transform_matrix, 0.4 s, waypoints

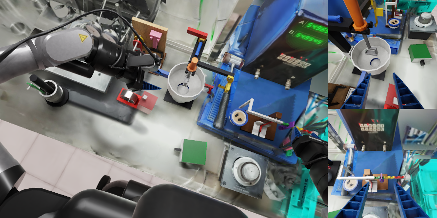R 386 -332 296, 70 0 -71, 1 -100 0, 49. L 422 113 219, 19 -77 -61, -98 -22 -3, 44. Camera 159 44 882, 26 3 -96, 33 -94 6
right matrix: 0.710 0.006 0.704 0.386 0.006 -1.000 0.002 -0.332 0.704 0.002 -0.710 0.296; gripper: 0.049
left matrix: 0.108 -0.976 0.190 0.422 -0.597 -0.216 -0.773 0.113 0.795 -0.029 -0.606 0.219; gripper: 0.044

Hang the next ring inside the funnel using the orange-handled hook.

right matrix: 0.710 0.005 0.704 0.386 0.006 -1.000 0.002 -0.332 0.704 0.003 -0.711 0.296; gripper: 0.050
left matrix: -0.021 -1.000 -0.014 0.483 -0.694 0.024 -0.719 0.051 0.719 -0.005 -0.695 0.324
